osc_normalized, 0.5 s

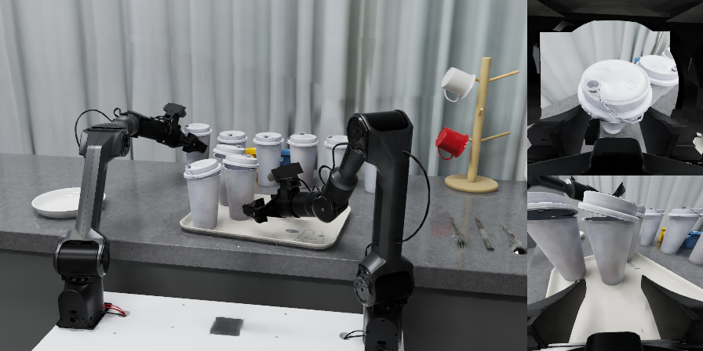R 303 -15 55, 57 78 -25, 81 -59 0, 89. L 615 246 114, 72 -54 -43, -60 -80 -2, 74. Camera -910 -228 513, 94 16 -30, 17 -99 0

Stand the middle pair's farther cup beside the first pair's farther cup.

[-0.003, 0.004, 0.003, 0.002, 0.000, 0.002, -0.80, 0.015, -0.025, -0.099, -0.011, 0.048, -0.016, -0.41]
